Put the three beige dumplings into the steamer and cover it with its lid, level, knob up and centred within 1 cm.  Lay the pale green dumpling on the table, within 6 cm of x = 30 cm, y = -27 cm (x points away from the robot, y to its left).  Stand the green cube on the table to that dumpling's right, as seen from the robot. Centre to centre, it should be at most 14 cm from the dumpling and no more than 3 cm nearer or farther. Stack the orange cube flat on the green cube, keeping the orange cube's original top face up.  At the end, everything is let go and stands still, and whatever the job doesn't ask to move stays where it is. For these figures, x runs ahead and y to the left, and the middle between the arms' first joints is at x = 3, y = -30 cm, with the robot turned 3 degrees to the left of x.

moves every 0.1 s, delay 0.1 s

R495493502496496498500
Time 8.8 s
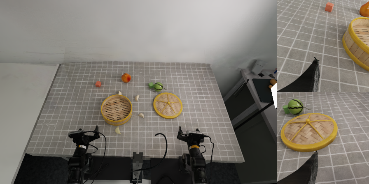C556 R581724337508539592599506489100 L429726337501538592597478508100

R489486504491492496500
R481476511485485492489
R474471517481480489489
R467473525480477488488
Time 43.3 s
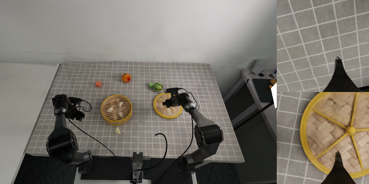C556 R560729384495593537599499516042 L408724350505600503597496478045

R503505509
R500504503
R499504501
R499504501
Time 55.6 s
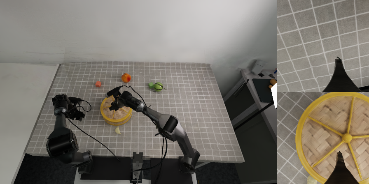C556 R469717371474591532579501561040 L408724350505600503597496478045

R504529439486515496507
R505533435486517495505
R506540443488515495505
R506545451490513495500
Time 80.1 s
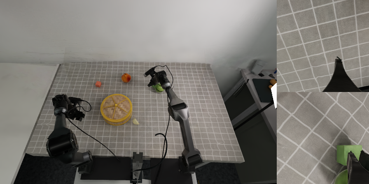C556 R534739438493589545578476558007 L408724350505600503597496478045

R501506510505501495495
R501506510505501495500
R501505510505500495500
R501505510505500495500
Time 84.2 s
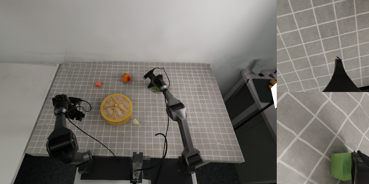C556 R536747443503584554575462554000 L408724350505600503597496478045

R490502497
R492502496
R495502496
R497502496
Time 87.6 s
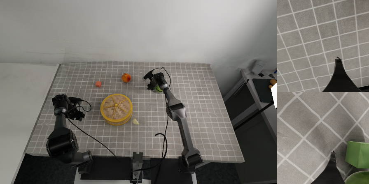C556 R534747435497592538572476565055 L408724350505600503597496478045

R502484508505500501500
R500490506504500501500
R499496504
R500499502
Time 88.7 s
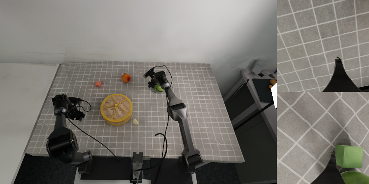C556 R534742439495590544572473563055 L408724350505600503597496478045

R502517506
R500516505
R499514505
R499512504
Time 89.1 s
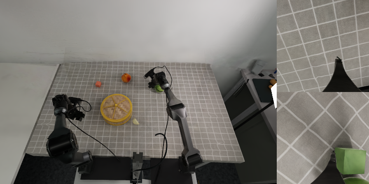C556 R535746440496590543573473563055 L408724350505600503597496478045

R498511504
R499511504
R499511503
R500511501
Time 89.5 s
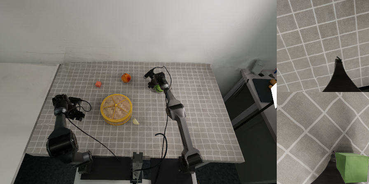C556 R535748442495589545573472563055 L408724350505600503597496478045

R500509499498500499495
R500508497497500499495
R500507496497500499500
R500507496497500499500
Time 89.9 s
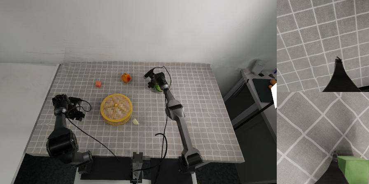C556 R535749443495589545573472563051 L408724350505600503597496478045

R500507496
R500505497
R499503498499500500495
R499501499500500500495
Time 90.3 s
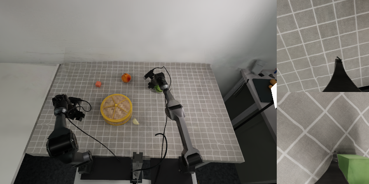C556 R535751442496590543573473563050 L408724350505600503597496478045

R499501499500500500493
R499498501501500500493
R498495502502500501493
R498495502502500501493
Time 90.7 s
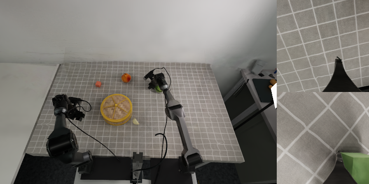C556 R535752441496591542572474564039 L408724350505600503597496478045

R499496502501500500493
R499499501500500500493
R499501499499500500493
R500505497498500499493
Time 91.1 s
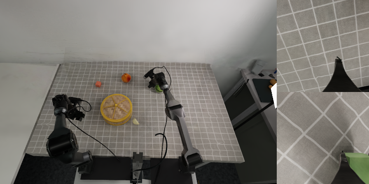C556 R535749443495589545573472563031 L408724350505600503597496478045

R501506497498500499495
R501504498499500500495
R501502499499500500507
hold
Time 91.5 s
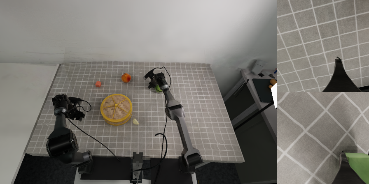C556 R535751442496590543572473564030 L408724350505600503597496478045

R499498501
hold
hold
hold
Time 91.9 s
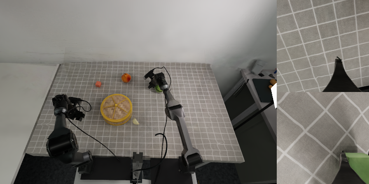C556 R535751442496590543573473563030 L408724350505600503597496478045

R497499500
R495498500501500500500
R491494500502500500500
R488490500503500500500
R483487499506500502500
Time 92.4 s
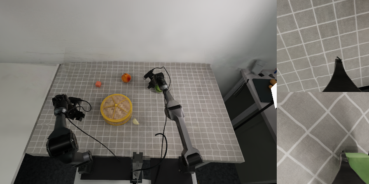C556 R534750442496590543572473564030 L408724350505600503597496478045

R481488497507500502500
R475477484503501501500
R470464473498501500500
R474466460497501500500
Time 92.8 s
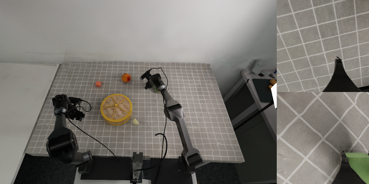C556 R527747439495589545572472563030 L408724350505600503597496478045

R485477461
R490487449
R496497439501501500500
R498501429
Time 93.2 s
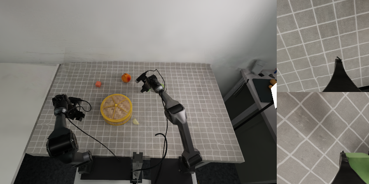C556 R521740422497591541572474565030 L408724350505600503597496478045

R497501426503501501500
R497501425503501502500
R498502425503501502500
R498503424503500502500
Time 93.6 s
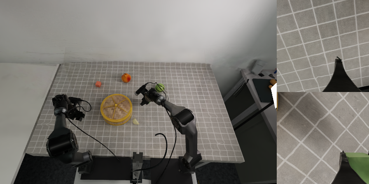C556 R520741395498591540572473564030 L408724350505600503597496478045

R498505425502500502500
R498507426502500503500
R499511442502501503500
R499515456
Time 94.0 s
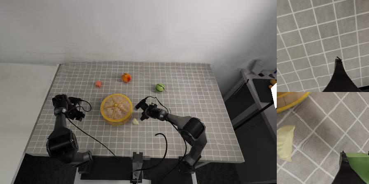C556 R519743369498591542572472564030 L408724350505600503597496478045

R499516477
R500516491
R500513498
R500514499
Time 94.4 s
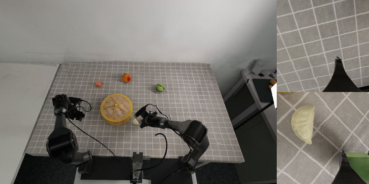C556 R519747361497590543573472563030 L408724350505600503597496478045

R500512499
R501510499
R501506498499499500514
R501503498499499499507
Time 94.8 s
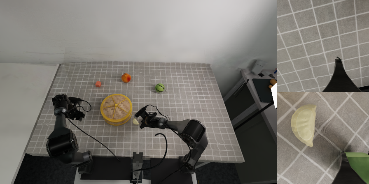C556 R518749362496590544573473563033 L408724350505600503597496478045

R502503498499499499518
R502503498499499499515
R502503498499500500508
R502503498
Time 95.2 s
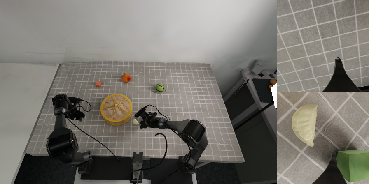C556 R518749361496590544573473563053 L408724350505600503597496478045

R502503499
R502503499
R502502499
R502502499
R501502499
hold
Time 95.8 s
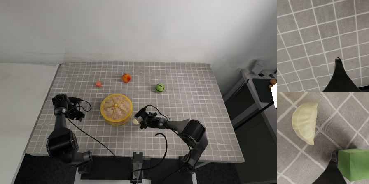C556 R519750361496590543573473563054 L408724350505600503597496478045

hold
hold
R502488495
R503477489
R515459482498504500500
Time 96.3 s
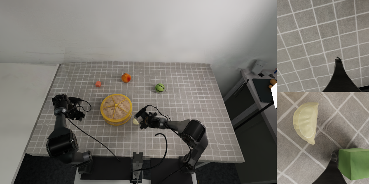C556 R519749361495590543573474563054 L408724350505600503597496478045

R527446476496507500500
R548450479493514501500
R563458485490520502500
R575472494488525503500
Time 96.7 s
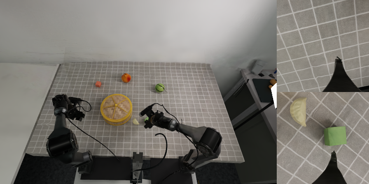C556 R529733355497592540580478556054 L408724350505600503597496478045

R581484497487527502500
R582490499487528501500
R581492499487528501500
R577491499489527501500
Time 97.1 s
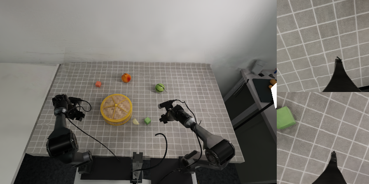C556 R556727355505596526595487528054 L408724350505600503597496478045

R573488501491526501500
R556488502493520500500
R542490502495515500500
R522495501496507500500
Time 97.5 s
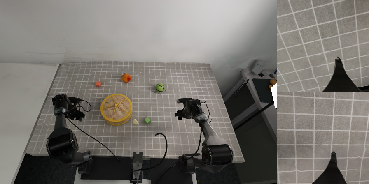C556 R580724356511598515599489500054 L408724350505600503597496478045

R509497500497503500500
R502498499
R500498499
R500498500
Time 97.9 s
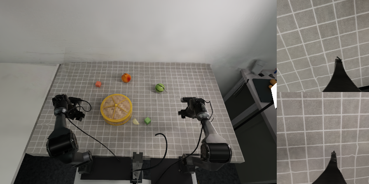C556 R584724356511599513599489496054 L408724350505600503597496478045

R500498500
hold
hold
L502501512502500499500
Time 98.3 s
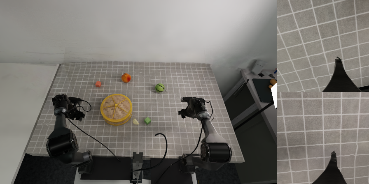C556 R584724356511599512599489496054 L408724350505600503597496478045

L503503523503500499500
L506505545506500499500
L508507562508499499500
L510508574510499499500
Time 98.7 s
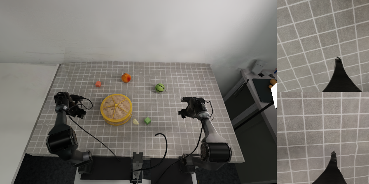C556 R584724356511599512599489496054 L410726358506600505597495476045

L511508578511499499500
L512509580511499499505
L512508580511499498505
L513509580510499498500
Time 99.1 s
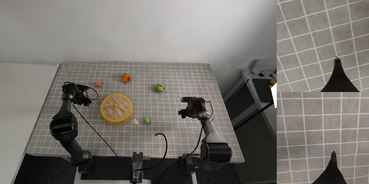C556 R584724356511599512599489496054 L414729382507599515597497475048

L513509580510499498500
L513508579511500499500
L512508579511500499500
L512507574510499498505
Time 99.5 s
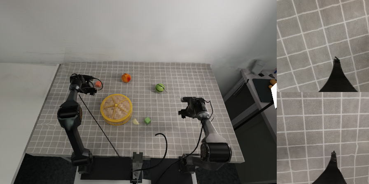C556 R584724356511599512599489496054 L418734408508597524597499475049

L511507570509499498505
L510506553507499498500
L509505540505500498500
L506502522
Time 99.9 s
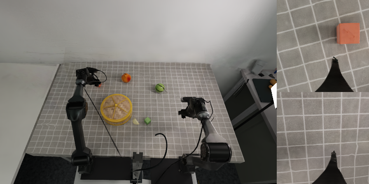C556 R584724356511599512599489496054 L421737430508594534597500475054

L504500510
L503499503
L502498501
L502498501
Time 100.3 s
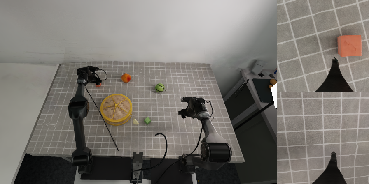C556 R584724356511599512599489496054 L422738434509593535597500474054

L502499502
L502499501
hold
hold
hold
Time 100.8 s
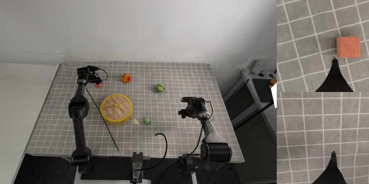C556 R584724356511599512599489496054 L422738434510593535597499475054

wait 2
L502510505
L503521511
L504529515
L503533516
L501526514
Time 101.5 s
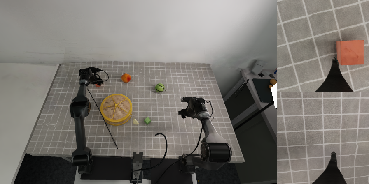C556 R584724356511599512599489496054 L424745436510594534597499475054

L500518512
L499509510502500501495
L499503508503500501495
L499500506502500501492
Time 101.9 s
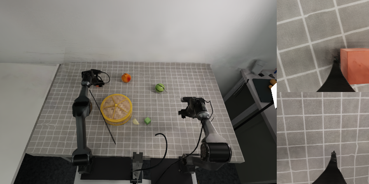C556 R584724356511599512599489496054 L424752438510594533597498475051

L499499504502500501492
L498499503502500501492
L498499503501500501492
L498499502501500501492
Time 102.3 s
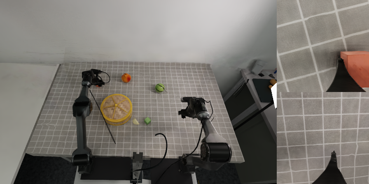C556 R584724356511599512599489496054 L424752439510593534597499475039

L498499502501500501492
L498500501500500501492
L499500501500500501492
L499499501500500500492
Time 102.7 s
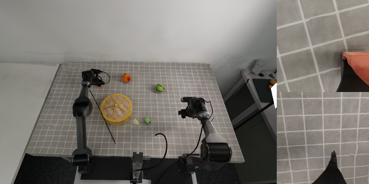C556 R584724356511599512599489496054 L424752440510593535597499475028

L500500500500500500492
L500501499500500500495
L500501499500500500495
L500501499500500500506
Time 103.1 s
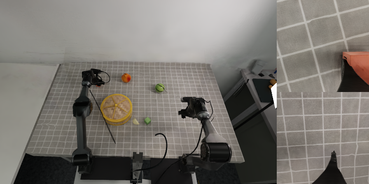C556 R584724356511599512599489496054 L424752440509593535597500475027

hold
hold
hold
hold
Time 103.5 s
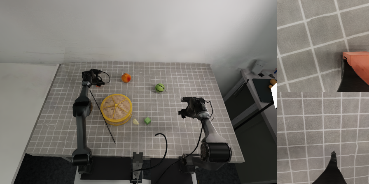C556 R584724356511599512599489496054 L424753440509593535597500475028

hold
hold
L501486500
L501473499
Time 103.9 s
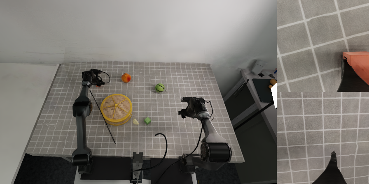C556 R584724356511599512599489496054 L424752440509593535597500475028

L510452492502502500500
L518439485504503500500
L536445471500506500500
L550457460496508500500
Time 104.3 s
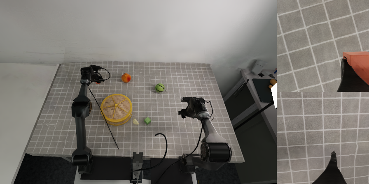C556 R584724356511599512599489496054 L427737438510592538596501472028

L560478451494510500500
L563492447494510500500
L563497447497510500500
L562496450499510500500
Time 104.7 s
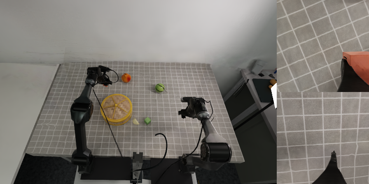C556 R584724356511599512599489496054 L447728421514594532592499461028

L562495452500510500500
L562494452501510500500
L562495452501510500500
L562495451500509500500
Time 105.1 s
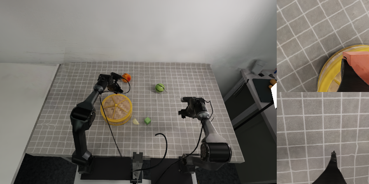C556 R584724356511599512599489496054 L468726403518594529586499449028

L562495451500509500500
L562495451500509499500
L562495451501510499500
L562496451501510499500
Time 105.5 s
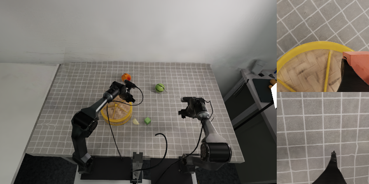C556 R584724356511599512599489496054 L490723386522594527579499439028

L562499451501509500500
L562501451500509500500
L554519457500508499500
L548537464501507499500
